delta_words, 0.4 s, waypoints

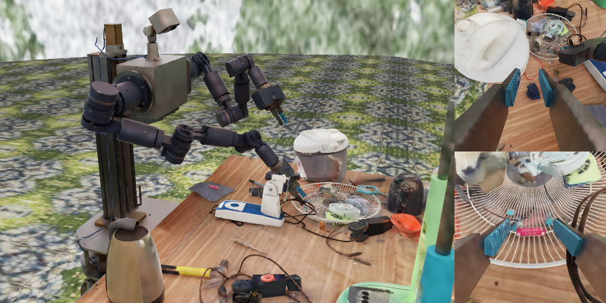R 293 812 1696, 63 76 -15, -22 -1 -98, 61. L 238 580 1961, 49 78 -39, -63 0 -78, 26. Camera 846, 0 34 94, 100 0 0

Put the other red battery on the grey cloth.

R left 1 down 9 away 1 tipaway 0 open 1 L right 0 close 2
